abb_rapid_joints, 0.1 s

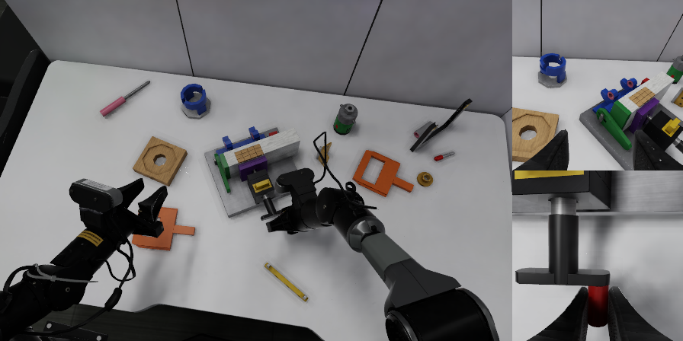R joints 28 114 -66 26 35 -24, 333 -74 52, 9 35 -93, 51 -82 -26, 13. L joints -32 64 -21 -39 -19 19, 301 179 215, 86 -28 -42, -21 -96 21, 44. Camera 101 -46 870, 38 6 -92, 16 -99 0
T_ROB_R: MoveAbsJ [28.5,114.1,-65.6,26.4,35.2,-23.5], vmax, fine, tool0;
T_ROB_R: g_MoveTo 12.6;
T_ROB_L: MoveAbsJ [-31.9,64.0,-21.2,-38.7,-18.9,19.4], vmax, fine, tool0;
T_ROB_L: g_MoveTo 43.8;

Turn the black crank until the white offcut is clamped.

T_ROB_R: MoveAbsJ [29.0,114.9,-65.1,27.1,33.9,-23.8], vmax, fine, tool0;
T_ROB_R: g_MoveTo 0.0;
T_ROB_L: g_MoveTo 42.7;
